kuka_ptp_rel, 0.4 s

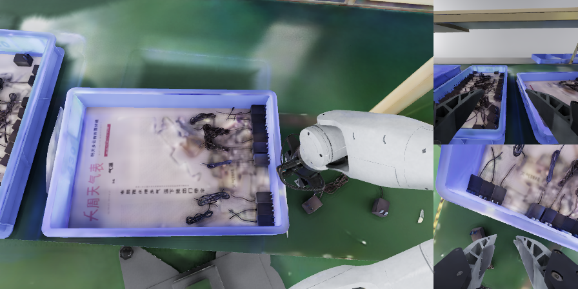R joints -101 42 66 -128 39 12 37, 250 -365 119, 0 -1 -100, 100 3 0, 37. L joints 104 -70 -149 -118 -11 38 -73, 360 410 262, 90 -35 -25, -36 -93 -2, 79. Camera 145 -59 868, 31 -17 -93, -35 -93 5

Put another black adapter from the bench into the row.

R: PTP_REL {A1 8.73, A2 2.27, A3 -25.01, A4 0.68, A5 -19.26, A6 -25.41, A7 -8.29}
R: GRIP(48.9)
